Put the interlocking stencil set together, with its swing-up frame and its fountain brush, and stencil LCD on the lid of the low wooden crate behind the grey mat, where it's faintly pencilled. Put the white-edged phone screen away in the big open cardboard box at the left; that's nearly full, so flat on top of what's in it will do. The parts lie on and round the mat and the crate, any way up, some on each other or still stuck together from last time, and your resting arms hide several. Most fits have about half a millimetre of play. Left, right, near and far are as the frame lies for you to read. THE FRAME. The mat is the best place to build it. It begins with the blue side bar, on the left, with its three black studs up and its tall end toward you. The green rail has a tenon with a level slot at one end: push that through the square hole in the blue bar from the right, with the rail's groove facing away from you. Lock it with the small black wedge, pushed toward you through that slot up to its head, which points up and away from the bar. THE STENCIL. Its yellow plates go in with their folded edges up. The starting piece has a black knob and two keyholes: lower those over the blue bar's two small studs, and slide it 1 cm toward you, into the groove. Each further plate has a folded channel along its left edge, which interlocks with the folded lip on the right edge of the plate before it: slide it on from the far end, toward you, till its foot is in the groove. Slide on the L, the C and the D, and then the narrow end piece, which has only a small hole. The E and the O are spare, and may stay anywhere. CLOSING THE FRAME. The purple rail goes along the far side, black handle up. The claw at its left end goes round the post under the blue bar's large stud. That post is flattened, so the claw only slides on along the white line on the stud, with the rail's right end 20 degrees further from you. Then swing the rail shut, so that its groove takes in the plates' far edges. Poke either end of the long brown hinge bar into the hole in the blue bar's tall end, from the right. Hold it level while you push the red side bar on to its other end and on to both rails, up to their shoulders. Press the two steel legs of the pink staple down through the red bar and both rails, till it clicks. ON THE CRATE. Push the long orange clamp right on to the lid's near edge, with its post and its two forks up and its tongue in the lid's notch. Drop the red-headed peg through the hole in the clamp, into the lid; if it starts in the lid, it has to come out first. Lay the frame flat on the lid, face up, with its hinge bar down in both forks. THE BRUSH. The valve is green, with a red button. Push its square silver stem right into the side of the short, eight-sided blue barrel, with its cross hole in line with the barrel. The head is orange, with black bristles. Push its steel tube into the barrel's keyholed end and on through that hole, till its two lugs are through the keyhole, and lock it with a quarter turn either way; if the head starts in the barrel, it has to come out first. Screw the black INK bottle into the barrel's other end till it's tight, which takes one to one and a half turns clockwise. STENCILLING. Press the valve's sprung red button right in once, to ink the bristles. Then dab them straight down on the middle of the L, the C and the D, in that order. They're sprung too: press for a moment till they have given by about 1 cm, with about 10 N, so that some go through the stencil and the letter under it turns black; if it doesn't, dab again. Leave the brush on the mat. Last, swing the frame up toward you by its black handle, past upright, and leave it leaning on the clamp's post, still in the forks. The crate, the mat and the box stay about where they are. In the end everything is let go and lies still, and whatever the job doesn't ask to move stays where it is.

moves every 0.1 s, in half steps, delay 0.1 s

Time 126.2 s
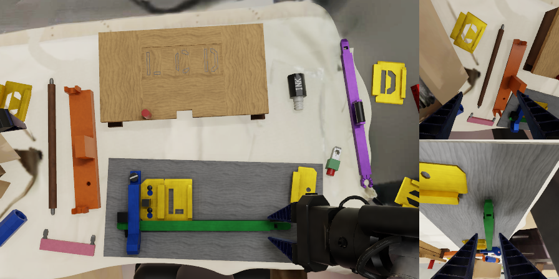C584 R528678226454589499501500400036e613588192 L413661267517597517593479531088e380584198

L464540548510532510500
L466542550510532510500
L477526527506516506500
L481524525504514506500
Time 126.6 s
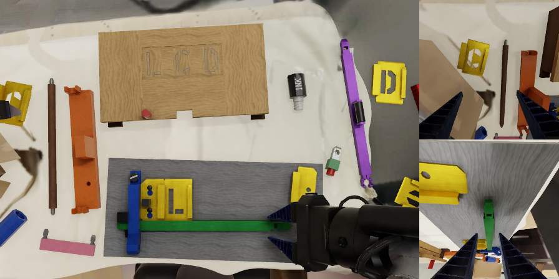C584 R528678226454589500501500400036e613588192 L406669277514597520598484507088e384589204

L476532531506522508500
L478534531506520508500
L483518517504508504500
L489514514502506502500
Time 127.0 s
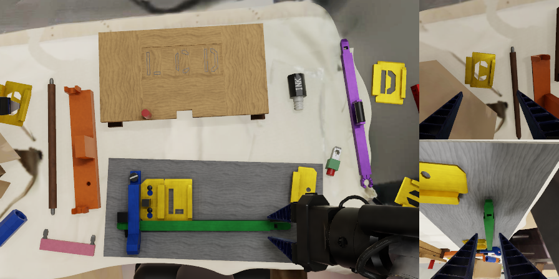C584 R528678226454589500501500400036e613588192 L403674282512597522599489494088e387591207

L487518515502510504500
L489518516502510504500
L489514512502508504500
L492512510502506504500
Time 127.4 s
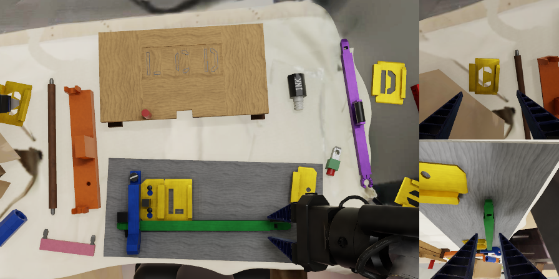C584 R528678226454589499501500400036e613588192 L401677285512597522599491487088e389592209

L492510510502506504500
L492510510502506502500
L492510510502506502500
L494510508
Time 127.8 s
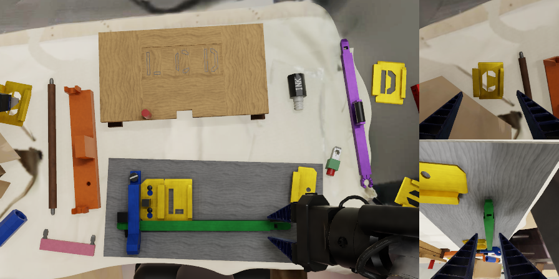C584 R528678226454589500501500400036e613588192 L399680287511597523598493482088e391593210

L496504504
hold
hold
hold
